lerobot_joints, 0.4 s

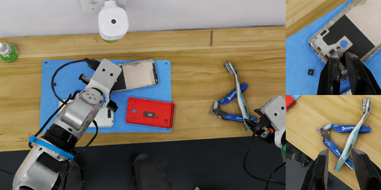R joints 4 -56 -6 15 19 16 55, 236 -299 89, 48 42 -77, 65 -76 -2, 30. L joints -41 10 -31 27 -18 49 0, 323 46 17, 50 -24 -83, -49 -87 -5, 10. Camera 144 9 864, 18 -6 -98, 1 -100 6
{"right_j1.pos": 3.7, "right_j2.pos": -55.9, "right_j3.pos": -6.0, "right_j4.pos": 14.8, "right_j5.pos": 19.1, "right_j6.pos": 15.9, "right_j7.pos": 55.4, "right_grip.pos": 38, "left_j1.pos": -40.8, "left_j2.pos": 10.0, "left_j3.pos": -30.9, "left_j4.pos": 26.8, "left_j5.pos": -18.0, "left_j6.pos": 49.5, "left_j7.pos": -0.1, "left_grip.pos": 12}

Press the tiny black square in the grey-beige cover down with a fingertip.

{"right_j1.pos": 2.3, "right_j2.pos": -55.8, "right_j3.pos": -1.9, "right_j4.pos": 9.2, "right_j5.pos": 17.0, "right_j6.pos": 17.2, "right_j7.pos": 54.9, "right_grip.pos": 100, "left_j1.pos": -40.5, "left_j2.pos": 11.0, "left_j3.pos": -29.6, "left_j4.pos": 20.1, "left_j5.pos": -18.9, "left_j6.pos": 55.5, "left_j7.pos": 1.0, "left_grip.pos": 11}
